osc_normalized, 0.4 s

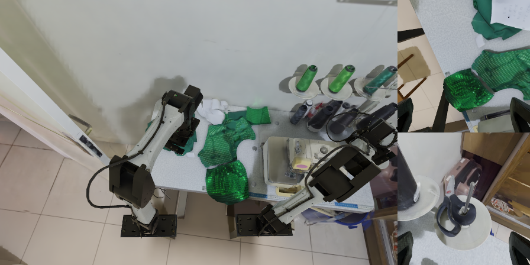R 276 -684 228, 18 -80 -57, -94 -30 13, 93. L 276 83 290, 0 1 -100, 90 -43 0, 98. Camera -81 30 1048, 46 0 -89, -1 -100 0

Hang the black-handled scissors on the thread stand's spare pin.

done
